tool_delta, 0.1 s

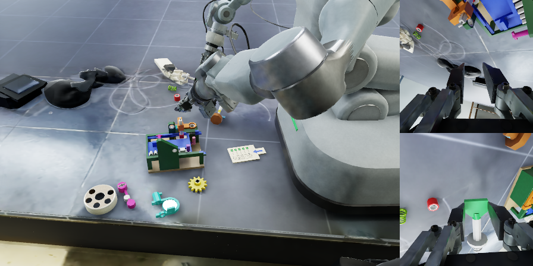R 0 733 1210, -34 85 -40, 22 -34 -91, 31. L -70 621 852, -45 71 53, -53 27 -81, 24. Camera 873, 0 65 76, 100 0 0

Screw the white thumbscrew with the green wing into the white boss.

R484525505496499494469 L496505491498494491499
